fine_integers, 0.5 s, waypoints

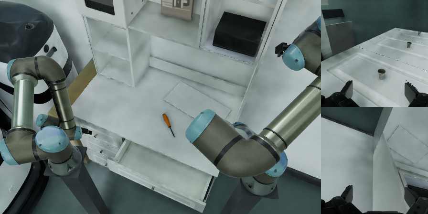R 368 -494 663, 47 1 -88, -1 100 0, 87. L 338 497 -78, 23 -63 -74, 27 77 -58, 88. Camera -522 -57 1482, 58 6 -81, 10 -99 0
36844,-49354,66321,-162,26523,64,8733,33809,49672,-7802,2607,26550,-9314,8760

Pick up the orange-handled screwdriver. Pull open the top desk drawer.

37232,-48455,65229,-326,26615,219,8734,34019,49174,-10502,2629,26570,-9332,8760
